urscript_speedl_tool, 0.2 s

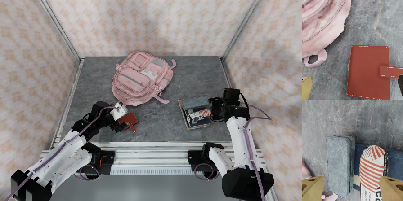R 336 716 355, 3 85 52, 19 51 -84, 61. L -164 743 320, 46 72 52, 61 17 -77, 97. Camera 849, 0 87 49, 100 0 0

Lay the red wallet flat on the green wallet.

speedl(in_tool([-0.002, 0.004, 0.005, 0.00, 0.00, 0.00]), a=5) # right
rq_move(96) # right
speedl(in_tool([0.010, -0.001, -0.013, 0.04, 0.07, 0.01]), a=5) # left
rq_move(1) # left
